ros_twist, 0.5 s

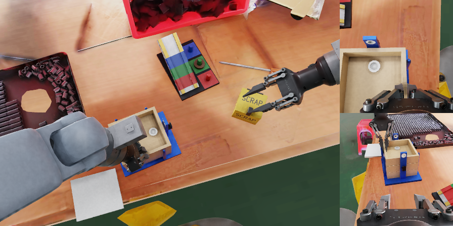R 425 -188 169, 4 82 -57, 100 -5 -1, 42. L 384 95 91, 5 -33 -94, -99 -13 0, 8. Camera 210 80 837, 34 -9 -94, -27 -96 0

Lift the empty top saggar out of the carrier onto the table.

right_twist: {linear: {x: 0.000, y: 0.000, z: 0.000}, angular: {x: 0.00, y: 0.00, z: 0.00}}
right_gripper: {position: 0.042}
left_twist: {linear: {x: -0.003, y: 0.001, z: 0.089}, angular: {x: 0.00, y: 0.01, z: 0.00}}
left_gripper: {position: 0.000}
